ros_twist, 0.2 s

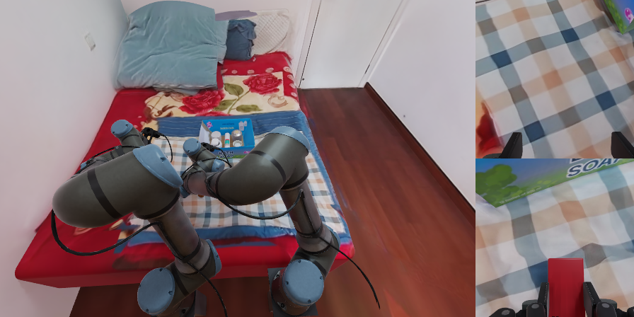R 580 119 94, 29 -10 -95, -31 -95 0, 35. L 601 370 194, 29 -12 -95, -39 -92 -1, 82. Camera -95 -42 987, 65 -1 -76, -5 -100 -3

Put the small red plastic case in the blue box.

right_twist: {linear: {x: 0.148, y: -0.114, z: 0.204}, angular: {x: 0.01, y: -0.01, z: 0.21}}
right_gripper: {position: 0.000}
left_twist: {linear: {x: -0.010, y: -0.014, z: 0.000}, angular: {x: 0.00, y: 0.00, z: 0.07}}
left_gripper: {position: 0.080}
